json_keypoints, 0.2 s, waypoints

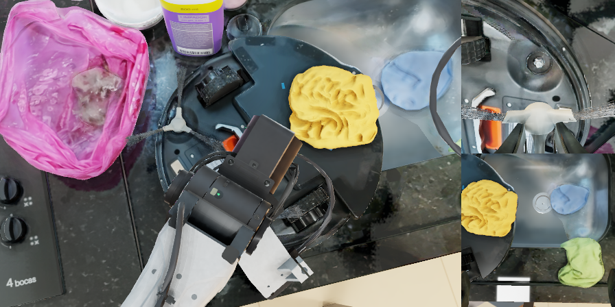R 279 -288 303, 45 3 -89, 3 -100 -1, 98. L 237 13 118, 8 -9 -99, -45 88 -12, 22. Camera 163 40 790, 23 -6 -97, -23 -97 0
{"right": {"points": [224.6, -290.9, 410.0, 277.3, -228.9, 303.9, 280.8, -346.9, 302.4]}, "left": {"points": [228.4, 24.3, 236.7, 227.9, 31.7, 115.1, 247.0, -5.4, 120.0]}}

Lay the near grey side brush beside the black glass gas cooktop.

{"right": {"points": [224.6, -290.9, 410.1, 277.3, -228.8, 304.0, 280.9, -346.9, 302.5]}, "left": {"points": [236.8, 79.8, 227.3, 235.4, 81.8, 106.9, 247.5, 65.9, 108.1]}}
